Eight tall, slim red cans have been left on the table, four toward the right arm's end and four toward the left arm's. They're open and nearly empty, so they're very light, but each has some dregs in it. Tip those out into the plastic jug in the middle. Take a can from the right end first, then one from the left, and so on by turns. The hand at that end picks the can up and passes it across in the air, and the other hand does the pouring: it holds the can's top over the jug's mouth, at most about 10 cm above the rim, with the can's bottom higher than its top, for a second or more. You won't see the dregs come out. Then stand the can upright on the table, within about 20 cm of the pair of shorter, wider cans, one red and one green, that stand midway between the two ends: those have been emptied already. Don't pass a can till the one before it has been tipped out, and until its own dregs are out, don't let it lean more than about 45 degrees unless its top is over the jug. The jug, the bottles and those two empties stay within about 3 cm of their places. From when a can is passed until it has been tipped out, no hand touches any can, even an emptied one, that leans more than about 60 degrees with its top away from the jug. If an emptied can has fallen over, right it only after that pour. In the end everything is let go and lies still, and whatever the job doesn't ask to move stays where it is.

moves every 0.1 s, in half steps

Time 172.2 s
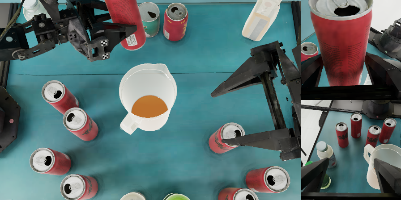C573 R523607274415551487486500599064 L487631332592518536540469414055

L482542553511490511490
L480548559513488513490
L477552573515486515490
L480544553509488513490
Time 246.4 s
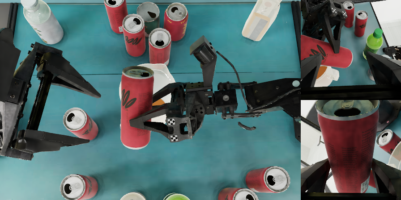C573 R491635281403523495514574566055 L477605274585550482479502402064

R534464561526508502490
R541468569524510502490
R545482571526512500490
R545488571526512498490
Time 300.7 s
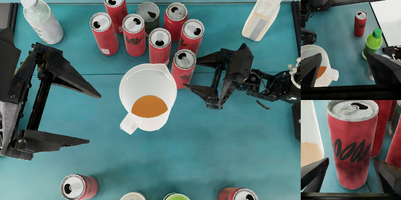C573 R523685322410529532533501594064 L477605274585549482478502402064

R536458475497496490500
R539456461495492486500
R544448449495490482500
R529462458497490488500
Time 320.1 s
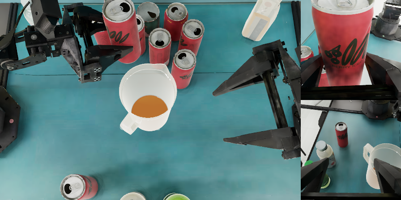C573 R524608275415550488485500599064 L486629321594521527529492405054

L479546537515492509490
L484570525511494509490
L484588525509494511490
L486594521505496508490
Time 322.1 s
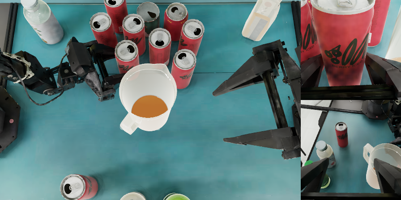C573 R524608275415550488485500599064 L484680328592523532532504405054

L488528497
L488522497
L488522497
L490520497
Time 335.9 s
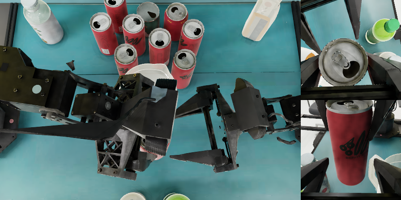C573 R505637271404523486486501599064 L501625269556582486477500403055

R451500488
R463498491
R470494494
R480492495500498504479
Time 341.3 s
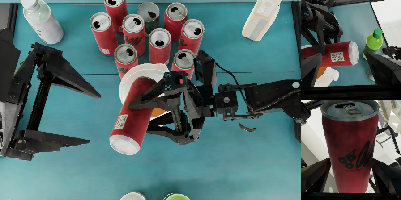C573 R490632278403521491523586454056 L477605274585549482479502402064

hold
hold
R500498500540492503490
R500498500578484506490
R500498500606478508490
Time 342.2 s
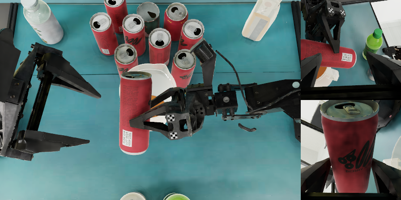C573 R490636279403523493515579559056 L477605274585549482479502402064

R533466541544500503490
R544460557522508502490
R552472564520510501490
R555486566520512499490
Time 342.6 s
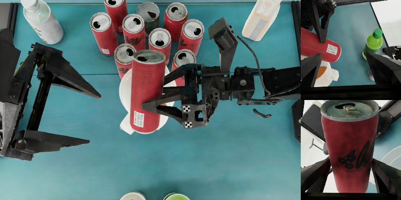C573 R497630289402522501515566573056 L477605274585549482479502402064

R559492566522512498490
R543496545512508497490
R543506545512510497490
R546514551516510495490
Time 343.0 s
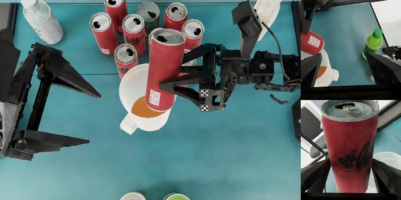C573 R504628298403522509520557580056 L477605274585549482479502402064

R555516566520514495490
R540512551514512497490
R541520547514512495490
R547524549515512493490
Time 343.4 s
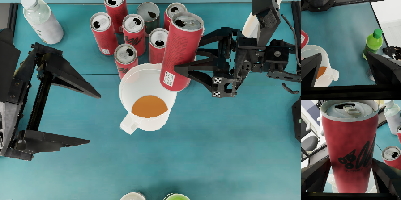C573 R511629306404521517525547584056 L477605274585549482479502402064

R556526564517516493490
R541522547512512495490
R539524545513512493490
R545528549515514491490
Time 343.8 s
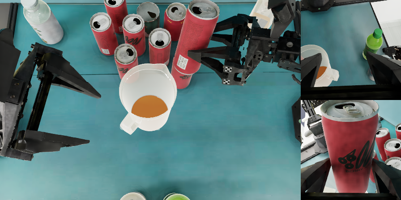C573 R518632316406522526533537587056 L477605274585549482479502402064

R554532564517518491490
R539526547509514493490
R539528545511514493490
R545528549515514489490
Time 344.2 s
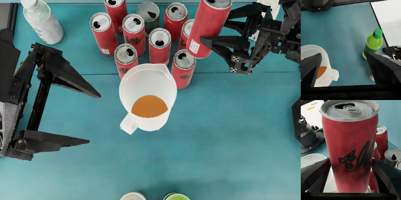C573 R525634325410522536541526587056 L477605274585549482479502402064

R554534562515518489490
R539526545509514493490
R537532543509514491490
R541538545511514489490
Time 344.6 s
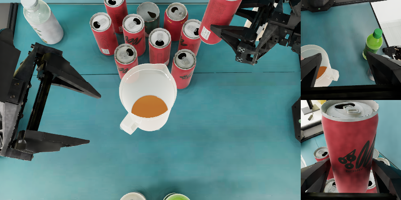C573 R533638335415522547551514585056 L477605274585549482478502402064

R552544560513520487490
R537536541507514490490
R528552530503512492490
R524572526503510492490
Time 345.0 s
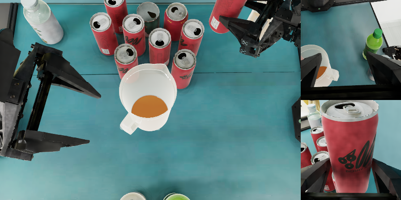C573 R539643343420522556558504581056 L477605274585549482478502402064

R528588532503512492490
R522568524498510494490
R515572511496506496490
R508584503
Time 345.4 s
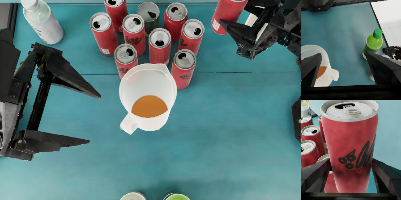C573 R542653347423522560561500579056 L477605274585549482478502402064

R508600501
R508574501
R510576499
R510586499
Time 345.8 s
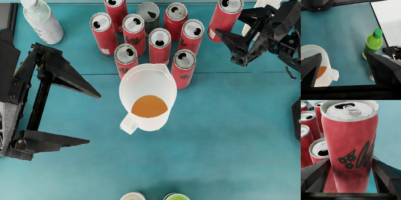C573 R542663347423522560562500579056 L477605274585549482478502402064

R510594497
R512574495
R512564495
R512560495494502498490
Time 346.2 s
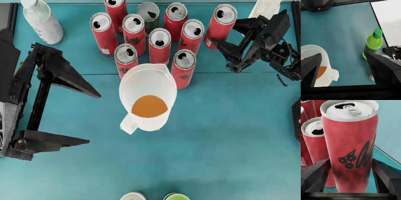C573 R541676348423522560561500579056 L477605274585549482478502402064

R512558495494502498490
R514550495494502498490
R512540495494502498490
R512534495
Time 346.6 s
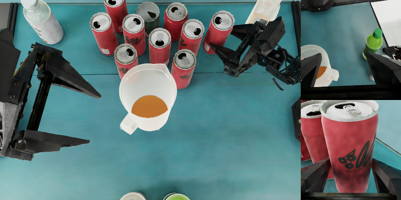C573 R542682347423523560561500579056 L477605274585549482478502402064

R510532495
R510528495
R510526495
R508524497
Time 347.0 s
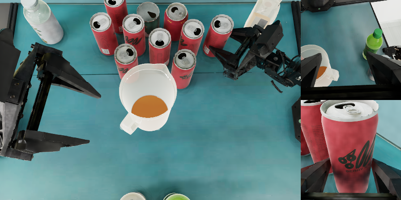C573 R542686347423523560561500579056 L477605274585549482478502402064

R506520496
R508514497
R506510496
R508510497
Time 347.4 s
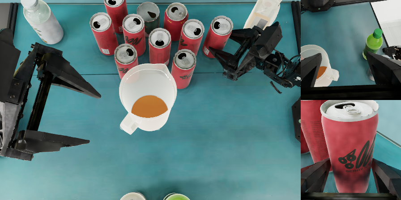C573 R542687347423523560561500579056 L477605274585549482478502402064

R508508497
R508508497
R508508497
R506508496
R506506496
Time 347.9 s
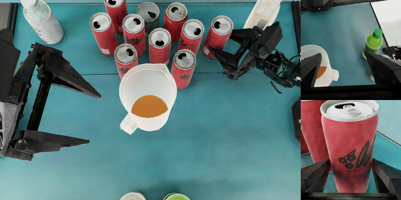C573 R542687347423523560562501579056 L477605274585549482478502402064

R504506496498500498514
R504506496498500498510
R504504498500500498508
hold
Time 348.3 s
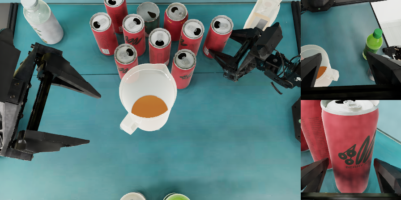C573 R543688347424525560562501579064 L477605274585549482478502402064

hold
hold
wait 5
R517482485496500496500
R536464471494500494500
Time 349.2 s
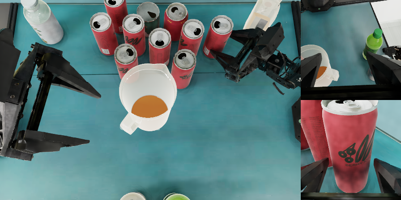C573 R545687345424526560562501578064 L477605274585549482478502402064

R547430463493500491500
R551410460491500489500
R534390470491500487500
R519382481489500487500
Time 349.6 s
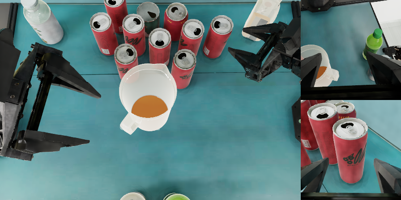C573 R553671340427535559563501578064 L477605274585549482478502402064

R507390492491500487500
R498396498493500491500
R494432502496500496500
R490460503
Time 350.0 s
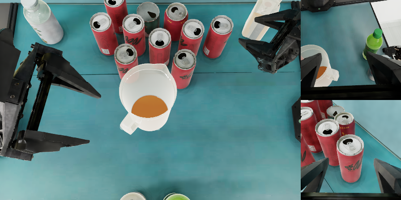C573 R555658338429542557563500578064 L477605274585549482478502402064

R488478503
R488480505
R488480505
R486480503
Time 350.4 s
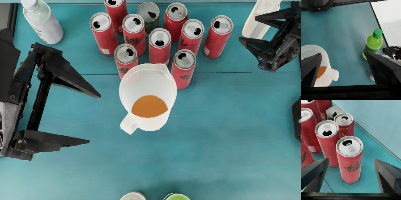C573 R555657339430541558563500577064 L477605274585549482478502402064

R490486501
R492492499
R496496500
hold
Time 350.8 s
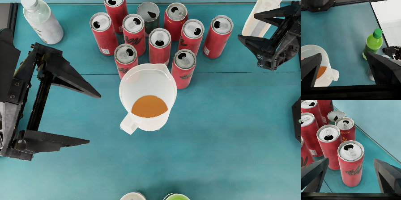C573 R554655339429541557563500578064 L477605274585549482478502402064

hold
hold
hold
hold
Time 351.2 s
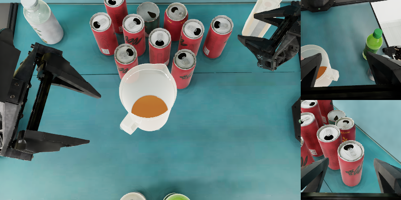C573 R554655339429541557563500578064 L477605274585549482478502402064

hold
hold
hold
hold
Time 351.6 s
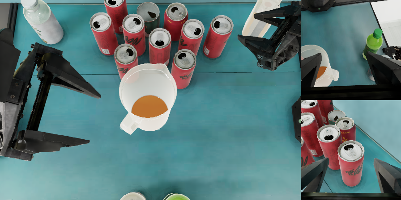C573 R554655339429541557563500578064 L477605274585549482478502402064

hold
hold
hold
hold
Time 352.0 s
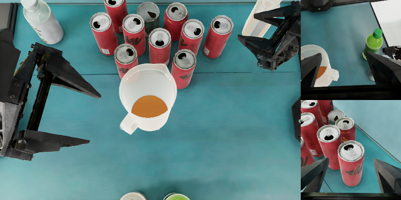C573 R554655339429541557563500578064 L477605274585549482478502402064

done
